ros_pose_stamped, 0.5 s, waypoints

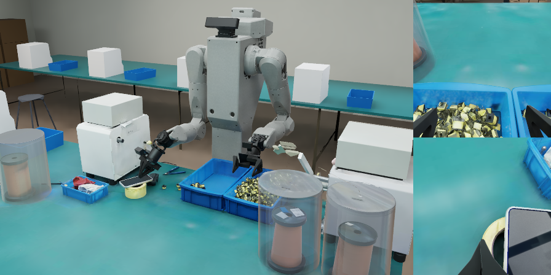R 592 -200 116, 68 -24 -69, -34 -94 -1, 0. L 451 263 177, 93 4 -36, 3 -100 -2, 89. Camera 1926 870 923, -83 -44 -34, -47 88 0
right_pose: {position: {x: 0.5920, y: -0.2005, z: 0.1164}, orientation: {x: 0.906, y: -0.160, z: 0.387, w: 0.065}}
right_gripper: {position: 0.0000}
left_pose: {position: {x: 0.4506, y: 0.2632, z: 0.1773}, orientation: {x: -0.823, y: -0.009, z: -0.567, w: 0.016}}
left_gripper: {position: 0.0893}

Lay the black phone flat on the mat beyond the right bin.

right_pose: {position: {x: 0.5559, y: -0.2272, z: 0.1221}, orientation: {x: 0.897, y: -0.196, z: 0.388, w: 0.075}}
right_gripper: {position: 0.0837}
left_gripper: {position: 0.0890}
